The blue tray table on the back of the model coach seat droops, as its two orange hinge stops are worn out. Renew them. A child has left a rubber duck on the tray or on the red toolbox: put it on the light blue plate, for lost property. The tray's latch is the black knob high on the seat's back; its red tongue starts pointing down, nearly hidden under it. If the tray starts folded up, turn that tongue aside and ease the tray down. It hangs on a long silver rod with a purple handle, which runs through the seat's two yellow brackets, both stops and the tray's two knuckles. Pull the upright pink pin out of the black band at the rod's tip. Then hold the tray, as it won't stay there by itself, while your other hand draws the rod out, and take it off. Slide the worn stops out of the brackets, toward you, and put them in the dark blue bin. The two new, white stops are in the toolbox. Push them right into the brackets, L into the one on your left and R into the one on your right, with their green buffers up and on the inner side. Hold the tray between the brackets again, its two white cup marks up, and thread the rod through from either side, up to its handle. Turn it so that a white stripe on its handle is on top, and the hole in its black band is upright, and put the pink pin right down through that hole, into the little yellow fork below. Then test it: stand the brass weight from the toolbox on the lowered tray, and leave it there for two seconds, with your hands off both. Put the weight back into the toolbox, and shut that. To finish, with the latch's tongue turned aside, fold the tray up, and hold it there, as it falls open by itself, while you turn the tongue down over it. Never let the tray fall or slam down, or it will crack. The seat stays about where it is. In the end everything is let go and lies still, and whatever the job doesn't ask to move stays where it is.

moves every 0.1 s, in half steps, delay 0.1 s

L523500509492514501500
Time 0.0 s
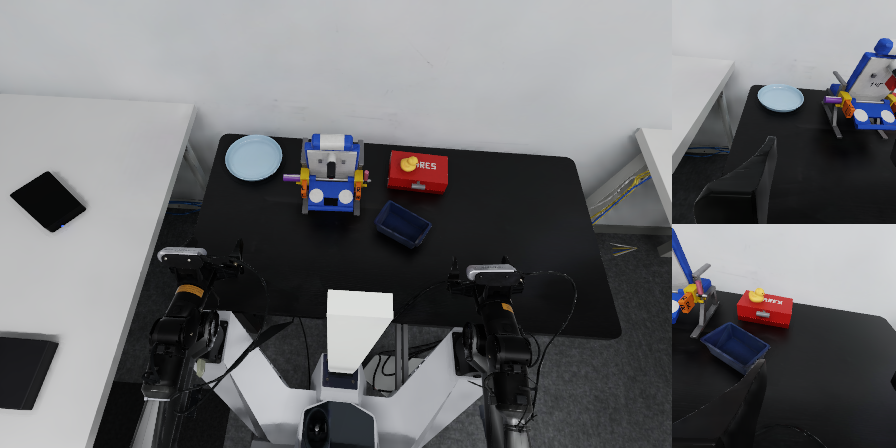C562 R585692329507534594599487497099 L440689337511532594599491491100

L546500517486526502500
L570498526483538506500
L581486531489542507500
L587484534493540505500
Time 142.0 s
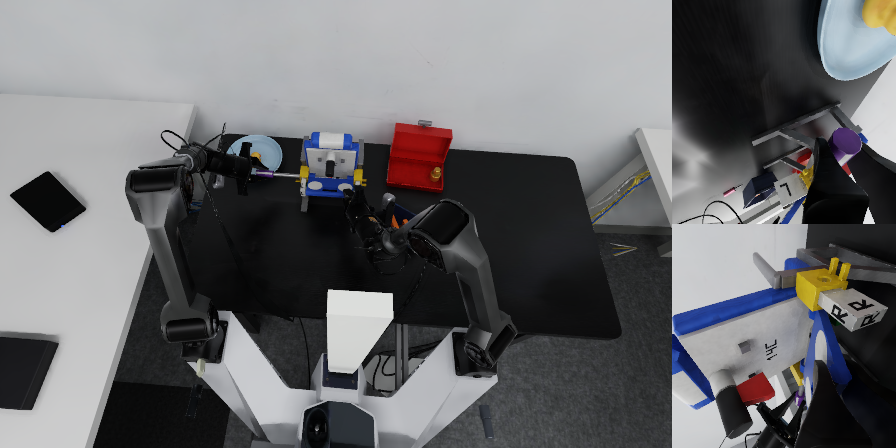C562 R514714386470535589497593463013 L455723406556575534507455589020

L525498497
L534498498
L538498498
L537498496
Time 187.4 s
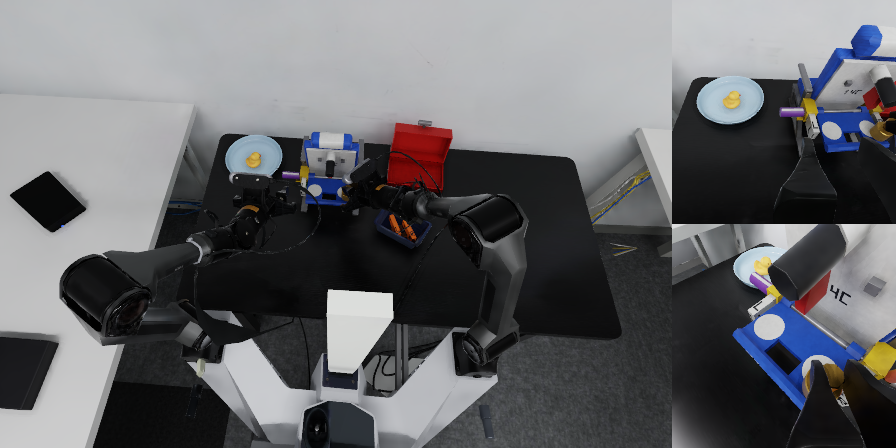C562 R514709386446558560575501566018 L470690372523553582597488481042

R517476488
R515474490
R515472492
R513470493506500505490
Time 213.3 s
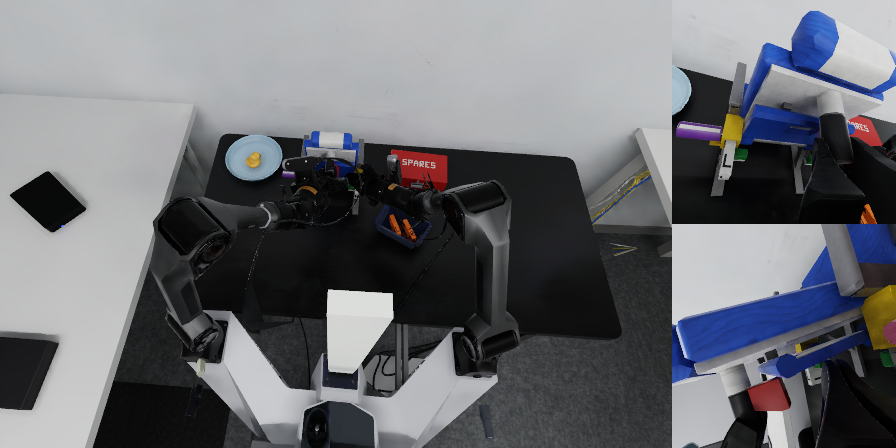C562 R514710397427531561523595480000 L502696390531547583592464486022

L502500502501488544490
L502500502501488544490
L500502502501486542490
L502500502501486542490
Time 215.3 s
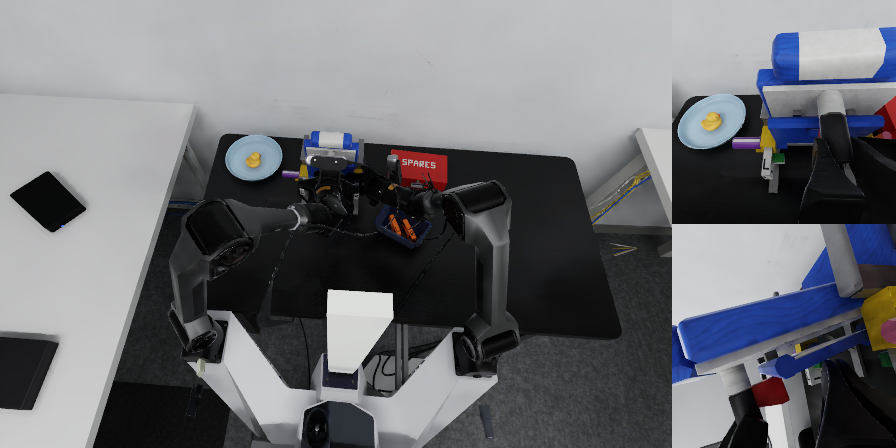C562 R514710397427531561523595480000 L501696390500552586600508495022

L500500500500500498514
L500500500500500498514
L500500500500500500510
hold
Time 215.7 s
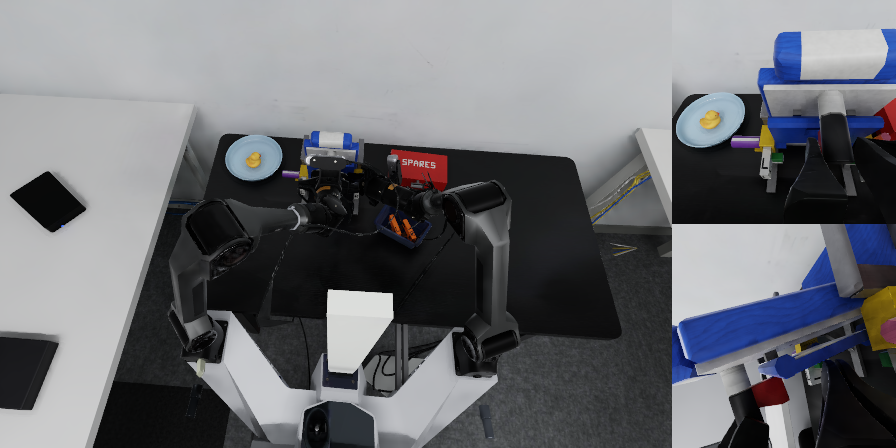C562 R514710397427531561523595480000 L501696390501552586600506496035

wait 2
R503498494 L498490480
R509496489 L496478459
R516494486 L485466438498506498500
R518490480 L470460426497508494500
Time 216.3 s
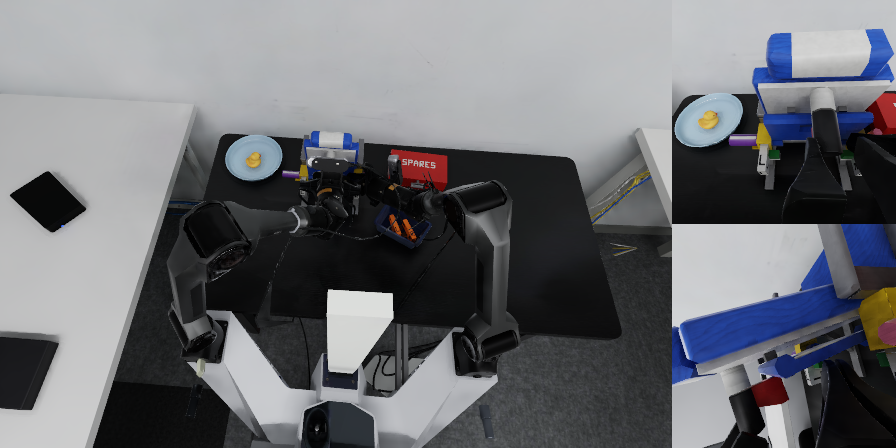C562 R516709397428531562523595479000 L503694387503552586600506493035

R510492481 L468470446499506494500
R522482466 L467478454497508492500
R529478453502494498500 L466484460495510491500
R530480445500492498500 L466486462497510492500
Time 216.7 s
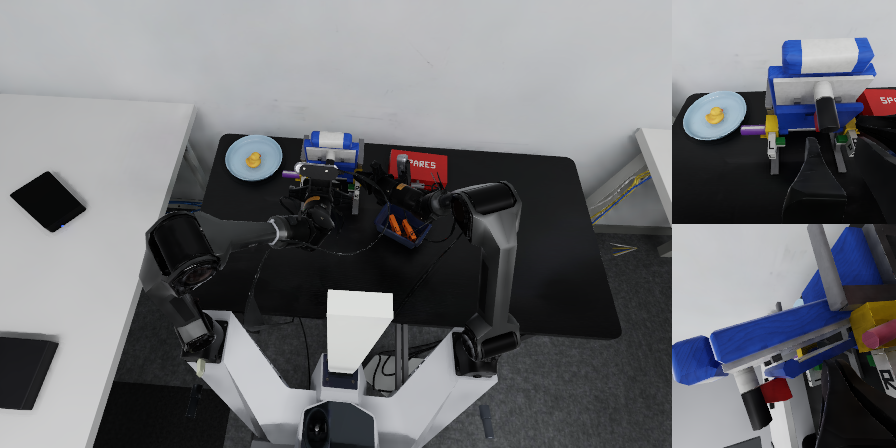C562 R521706396430530565521595479000 L498688378508552585599503489035

R522486446500490496500 L476490477499506494500
R514490449500488496500 L485496488
R507494453500488498500 L492498495
R503496456498488498500 L492500497
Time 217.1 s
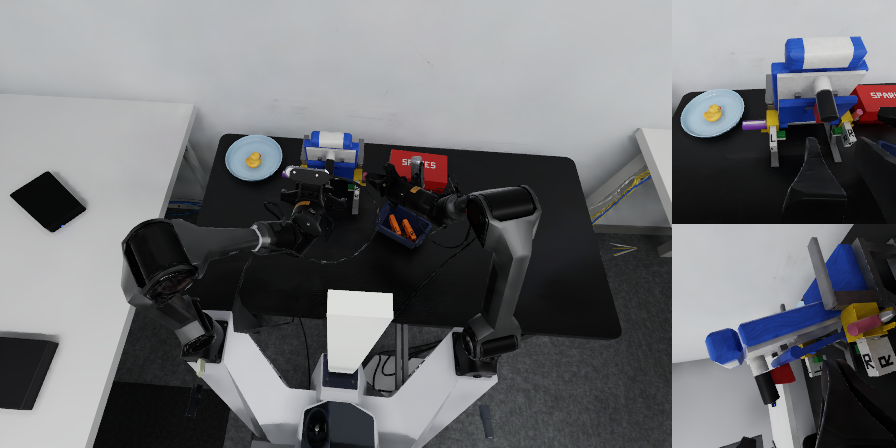C562 R528702392430530565521595479000 L496687374513552584599501485035

R498498460498490498500 L492500497
R494500463498490498500 L492498497
R494502463498490498500 L494500499
R494502465498490500500 L496500500
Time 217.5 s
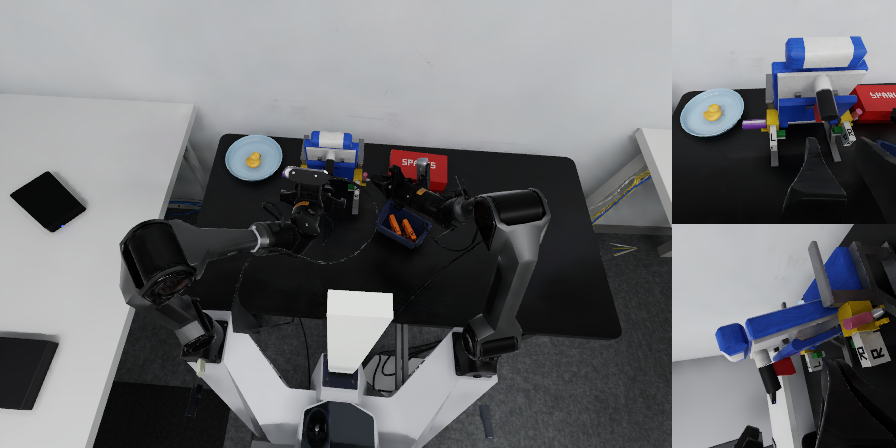C562 R531701389430530565522595480000 L495687374513552584599500485035

R496500463498490500500 L496500500
R492502467498490500500
R487504470498490498500
R483506474498490498500
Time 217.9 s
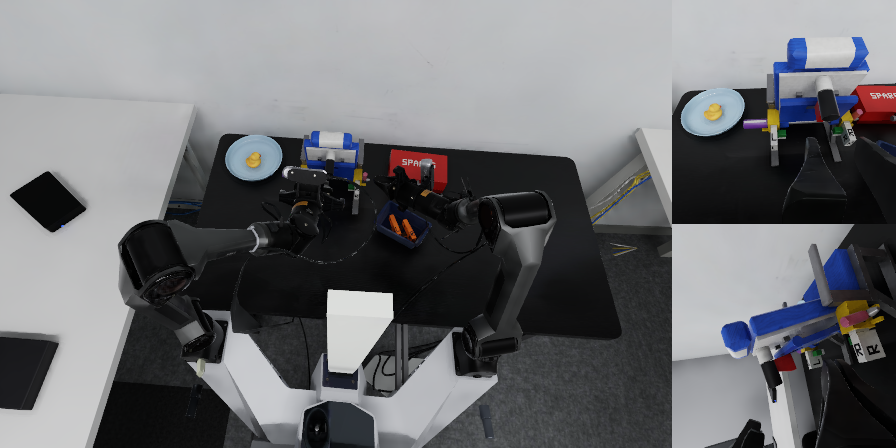C562 R533700388430529565522596480000 L495687374513552584599500485035

R483508474496490498500
R483510474496490498500
R483512474496490498500
R484510478496492498500
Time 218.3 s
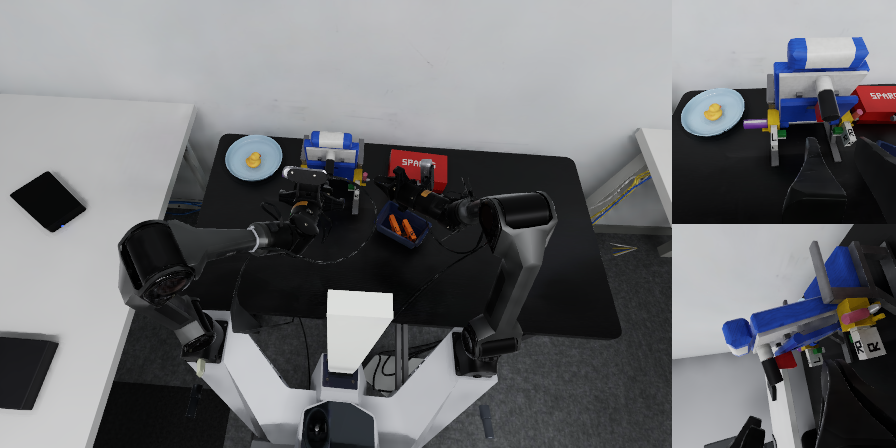C562 R532699387429530564522595480000 L495687374513552584599500485035

R489506487498494500500
R493502493
R496500498
hold
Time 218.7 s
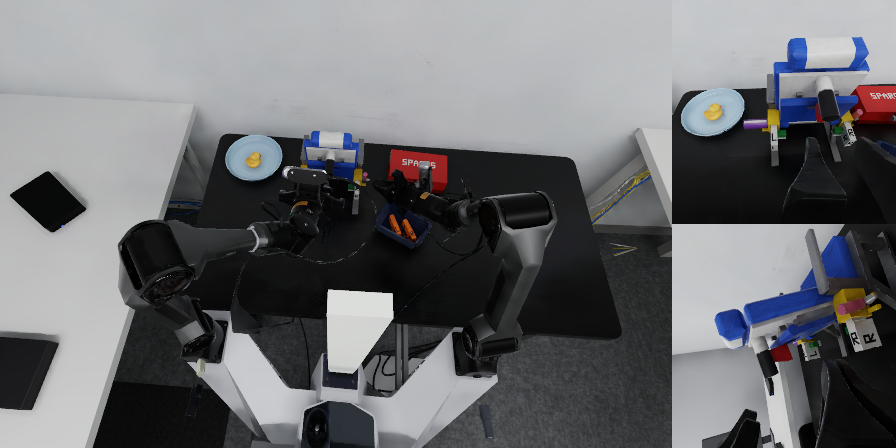C562 R532700385428531562523595479000 L495687374513552584599500485035

hold
hold
hold
hold
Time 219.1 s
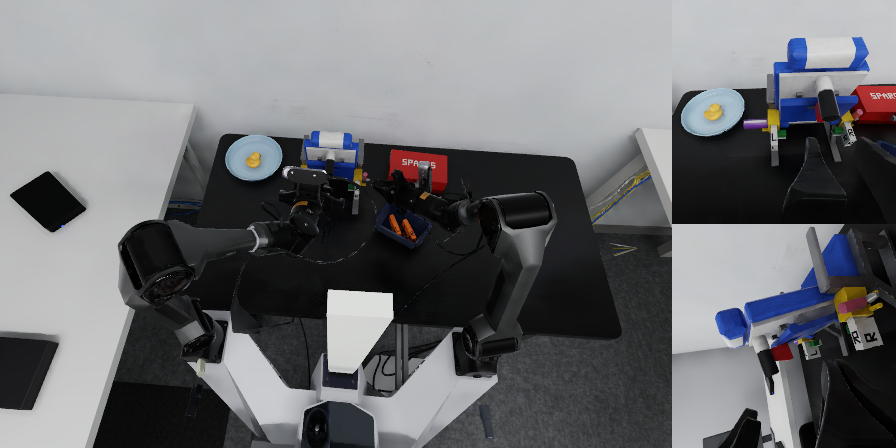C562 R531700385428531562523595480000 L495687374513552584599500485035

hold
hold
hold
hold
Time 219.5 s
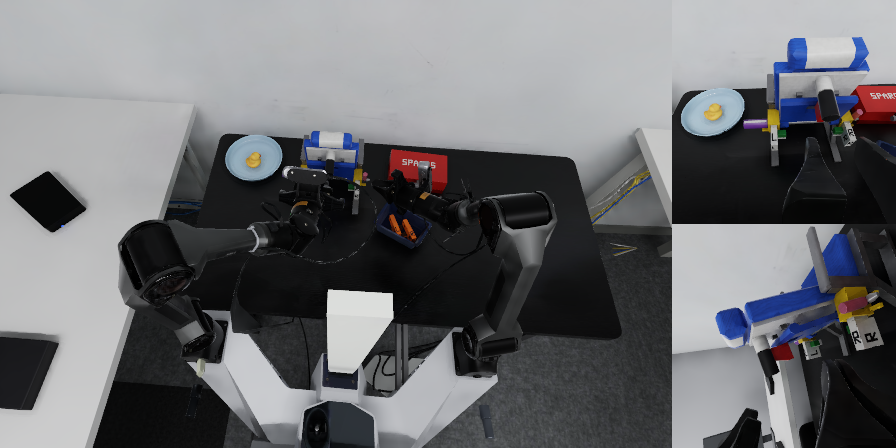C562 R531700385428531562523595480000 L495687374513552584599500485035

hold
hold
hold
hold
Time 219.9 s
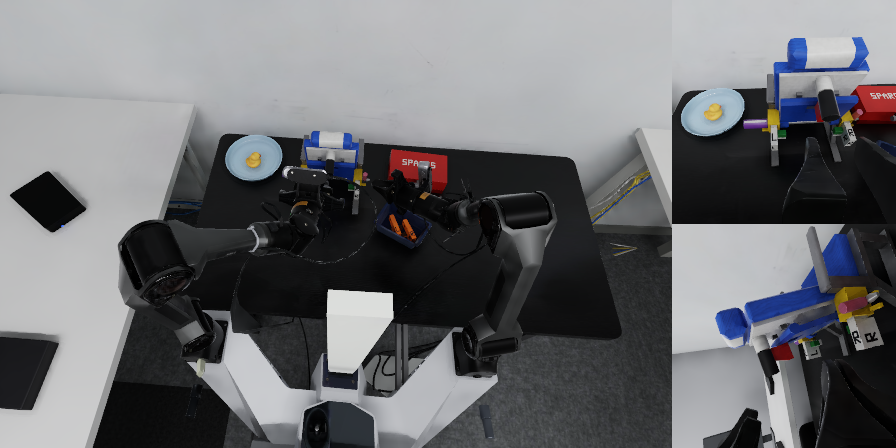C562 R531700385428531562523595480000 L495687374513552584599500485035

done
